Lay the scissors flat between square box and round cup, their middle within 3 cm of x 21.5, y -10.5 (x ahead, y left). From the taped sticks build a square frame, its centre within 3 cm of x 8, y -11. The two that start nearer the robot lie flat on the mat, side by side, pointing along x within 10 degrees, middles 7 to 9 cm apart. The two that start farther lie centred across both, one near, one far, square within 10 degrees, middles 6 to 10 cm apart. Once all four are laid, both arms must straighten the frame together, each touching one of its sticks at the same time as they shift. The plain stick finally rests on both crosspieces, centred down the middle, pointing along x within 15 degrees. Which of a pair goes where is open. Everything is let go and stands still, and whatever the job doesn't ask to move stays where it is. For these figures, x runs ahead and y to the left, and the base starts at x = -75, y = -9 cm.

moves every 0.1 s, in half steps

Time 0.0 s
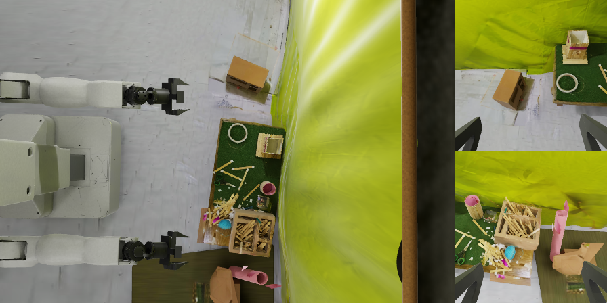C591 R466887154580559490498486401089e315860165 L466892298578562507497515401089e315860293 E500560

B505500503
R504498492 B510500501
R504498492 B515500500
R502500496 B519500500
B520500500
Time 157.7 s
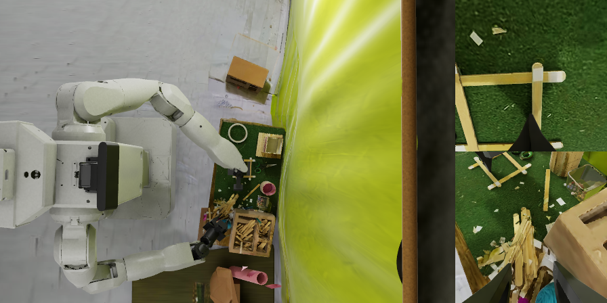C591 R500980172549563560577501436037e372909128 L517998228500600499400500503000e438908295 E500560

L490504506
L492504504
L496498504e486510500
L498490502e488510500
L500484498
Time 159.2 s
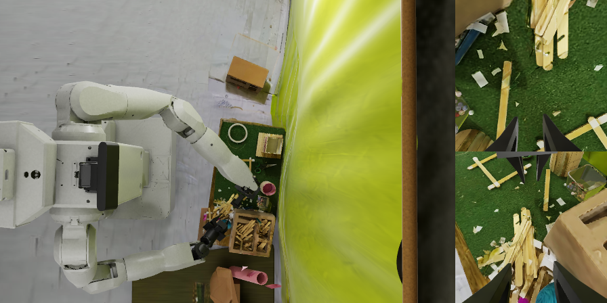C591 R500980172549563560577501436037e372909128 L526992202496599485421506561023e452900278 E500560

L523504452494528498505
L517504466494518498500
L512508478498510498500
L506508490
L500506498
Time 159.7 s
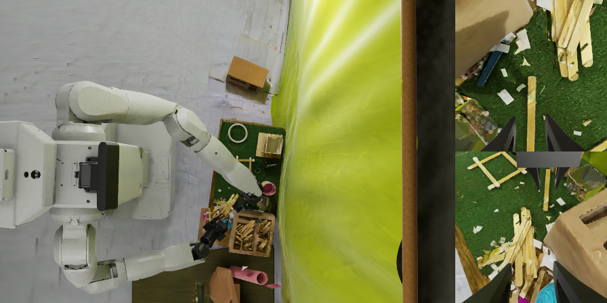C591 R500980172549563560577501436037e372909127 L529993196495598482429509570027e455897270 E500560

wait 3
L500508498
L500514496500502500500
L500516496
L498516496
L500516494
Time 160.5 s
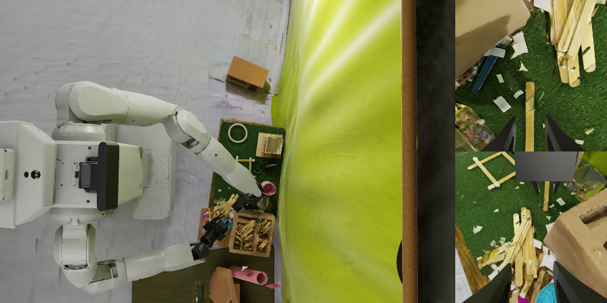C591 R500980172549563560577501436037e372909127 L529995195494598482429508570027e455897268 E500560

L500514496
L500512498
L502512498
L502514498
L502514498
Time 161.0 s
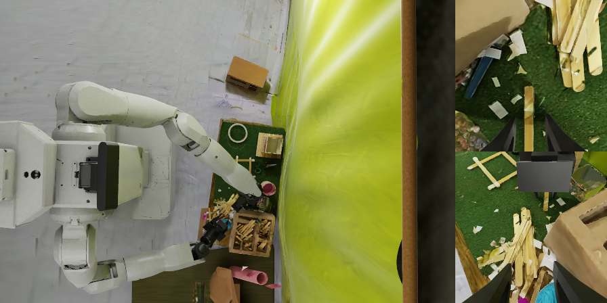C591 R500980172549563560577501436037e372909128 L529998195494598483429508570027e455896265 E500560

L500512498
L500512496e504500498
L500514498
L500500500
L500500500500500500500
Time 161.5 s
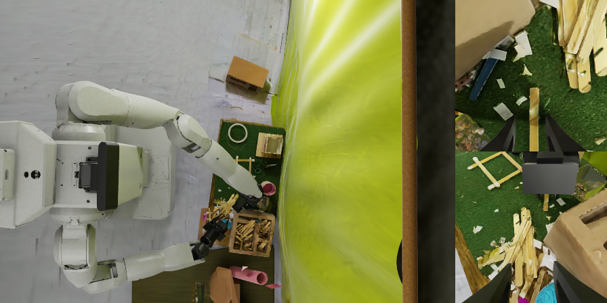C591 R500980172549563560577501436037e372909127 L529998194494598482430509571027e456895264 E500560

L496502498
L500506506
L500508502
L498512502
L498512502500500500481
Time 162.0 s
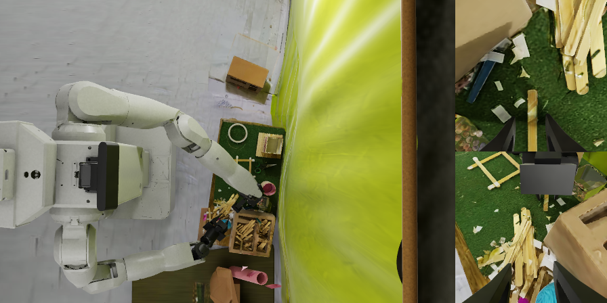C591 R500980172549563560577501436037e372909127 L529999194493598483430508571022e456895264 E500560

L502508504502500500481
L502506500500500498491
L502506500
L500506502
L500506500e500498494
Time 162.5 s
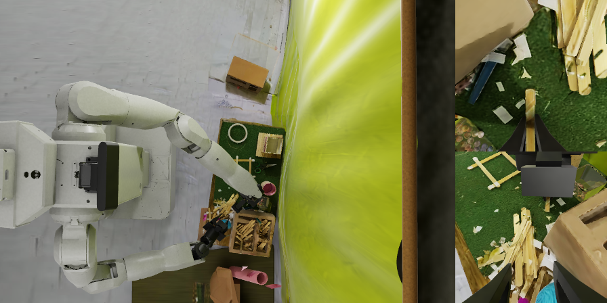C591 R500980172549563560577501436037e372909127 L529999194494598483430508571008e456895264 E500560

L500506500
L500506500
L500506504
L500506504
L500506502
L500506502
L500504500
L500504500
L500506500
L500506500
L500504502
L500506504
L500506502
L500506502
L500504500
L500506500
L500506500
L500506502
L500506504
L500506502
L500504500
L500504500
L500506502
L500506500
L500504500
L498496500
L498486502
L492478514500506500500
L491476528500512500500
L485484552502524500500
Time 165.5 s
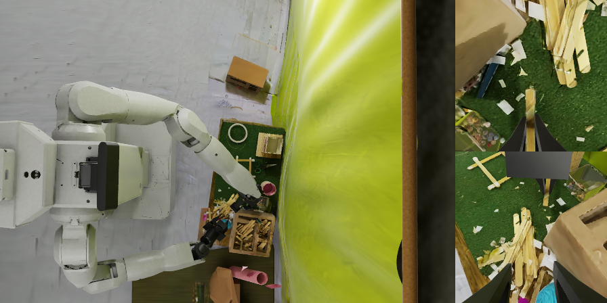C591 R500980172549563560577501436037e372909127 L527993195493598483436509576008e456896272 E500560

L479490568502534500500
L476498584502542500500
L476498590502546498500
L476502594502546498500
L478502590502546500500
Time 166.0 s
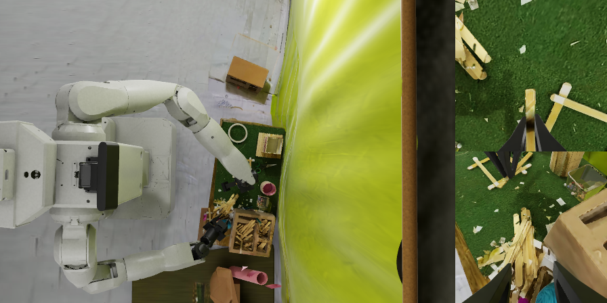C591 R500980172549563560577501436037e372909127 L519992213487598487470508595008e456897292 E500560

L483504580500540500500
L487502568500536500500
L489504554498528500500
L491508544498524500500
L496512526500512500500e512486522
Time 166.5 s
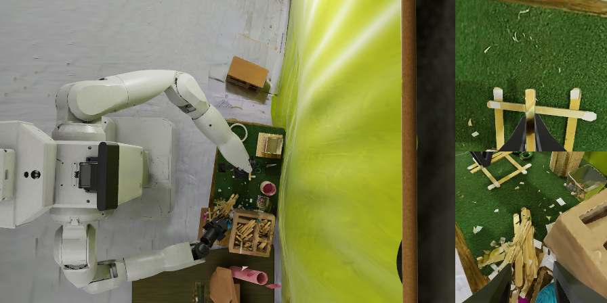C591 R500980172549563560577501436037e372909128 L515994228483598491496509600008e456894304 E500560

L498514512e516488508
L508504502
L512498496
L506500498
hold
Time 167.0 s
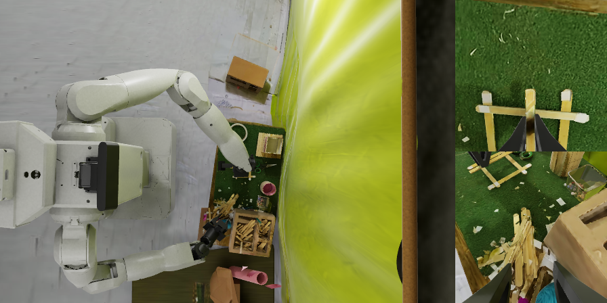C591 R500980172549563560577501436037e372909128 L515995229484598492498508600008e458892305 E500560

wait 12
L500504500
hold
hold
hold
hold
hold
hold
hold
hold
L500506498500504500500
L502510496
L502512494500504500500
L502514494
L500514498e514492498
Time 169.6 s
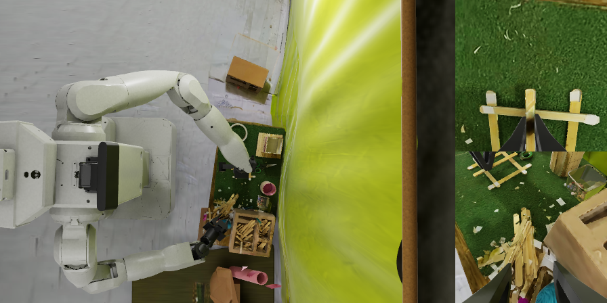C591 R500980172549563560577501436037e372909128 L515997227483598491499509600008e458892303 E500560

L500512502e516490500
L506502502
L508500502
L500504502500502500515
L500504502500502500515
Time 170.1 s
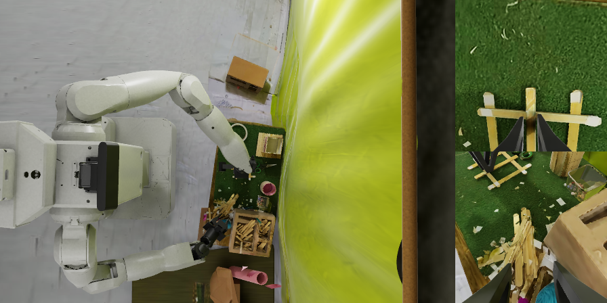C591 R500980172549563560577501436037e372909127 L516997227484598491499509600017e460891303 E500560

L500504502500500500510
L498504502
L498504502
L498504504
L500494504
L500482502
L500466502
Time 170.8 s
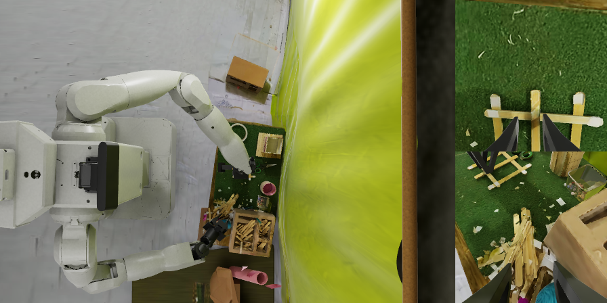C591 R500980172549563560577501436037e372909127 L514995226483598491500509600022e460890304 E500560

L506454508
L512442520502500494506
L514436528504498490506e517464556
L517430538506498488512e517460562
L525424548510498488509
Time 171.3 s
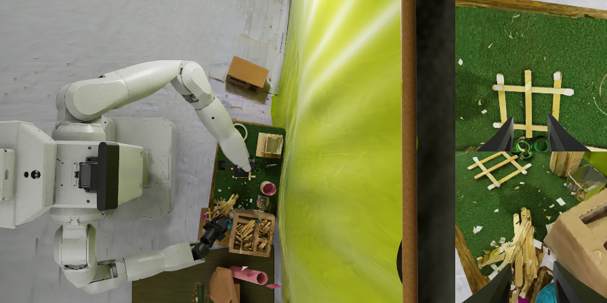C591 R500980172549563560577501436037e372909128 L516980231489599494499506600033e463884315 E500560

L527428546508496486513
L521440540508496488508
L513454534506498490510
L513464530506498492506
L506476522504498494505
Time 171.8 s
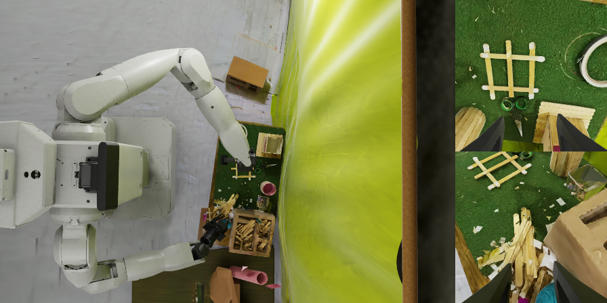C591 R500980172549563560577501436037e372909128 L521966238498600498497502600048e464878324 E500560

L506484518
L502494510
L502498508
L502500504
L500502504
L500502504
L500502504
L500502504
L500502504
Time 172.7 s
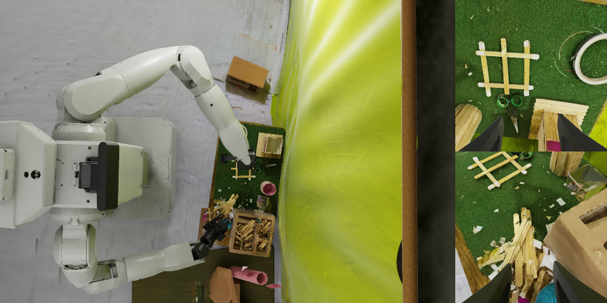C591 R500980172549563560577501436037e372909128 L521965240499600499496501600049e463877325 E500560

hold
hold
hold
hold
L500504500
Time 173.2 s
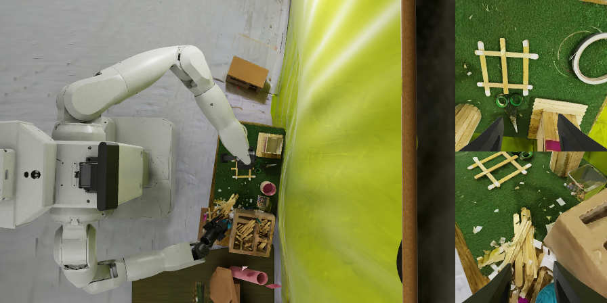C591 R500980172549563560577501436037e372909128 L521965240499600499496501600049e463877326 E500560

L500504500
hold
hold
hold
hold
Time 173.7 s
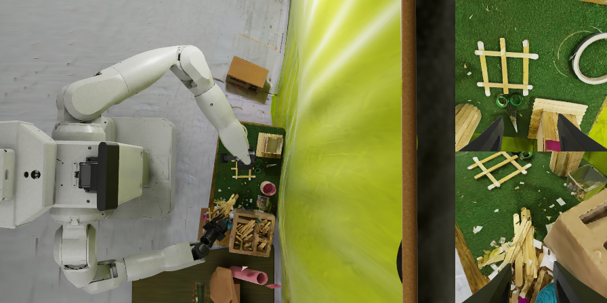C591 R500980172549563560577501436037e372909128 L521965240499600499496501600049e463877326 E500560

hold
L500504498
hold
hold
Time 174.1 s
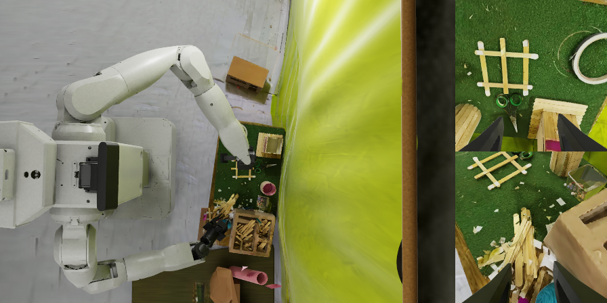C591 R500980172549563560577501436037e372909128 L521965240499600499496501600049e463877326 E500560

done
